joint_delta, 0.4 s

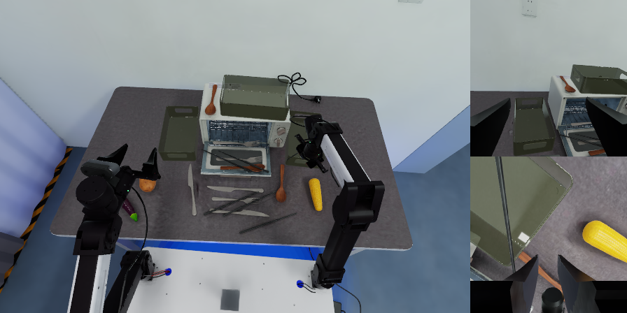R joints 7 112 96 -65 4 64, 409 -266 113, 17 -5 -98, -84 -53 -12, 22. L joints 2 36 49 -18 13 -5, 269 275 359, 98 -18 -8, -17 -98 12, 88. Camera -90 8 939, 52 0 -85, 4 -100 2

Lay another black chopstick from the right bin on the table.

R461607677436499435500
